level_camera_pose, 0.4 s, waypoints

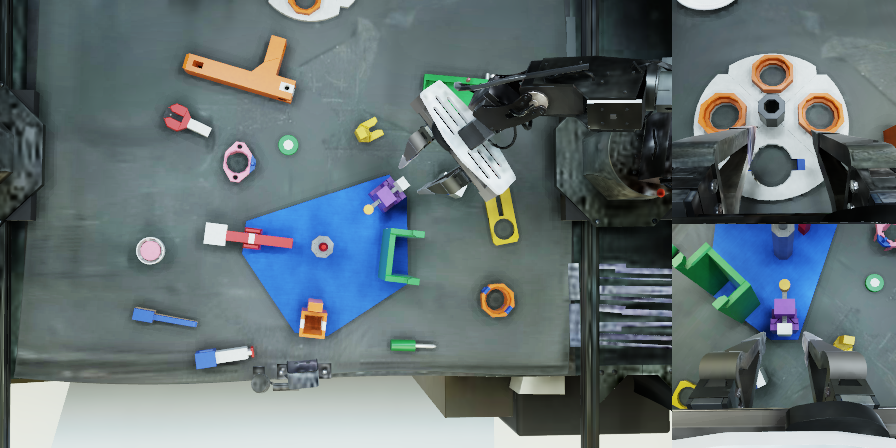R 146 748 87, -40 87 -31, -61 0 79, 36. L -39 789 409, 66 74 -13, -17 -3 -99, 42. Camera 852, 6 100 3, 100 -6 0
R537687272460587469439500579036 L490697352566574487483497401042

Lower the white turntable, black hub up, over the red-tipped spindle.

R537687272460587469439500579037 L493699354569572488485498401042
